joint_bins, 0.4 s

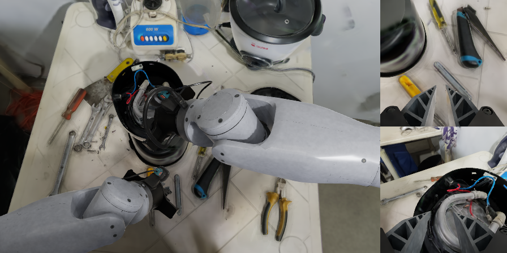R joints -12 -50 -9 -117 86 30 -18, 372 102 277, 33 67 -67, 90 -44 0, 28. L joints 83 -41 -29 -127 -73 44 51, 255 61 94, 38 -24 -89, -53 -85 0, 11. Camera 102 -21 909, 37 4 -93, 12 -99 0

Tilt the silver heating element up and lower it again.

123 122 125 136 123 124 129 85 128 128 128 128 128 128 128 33
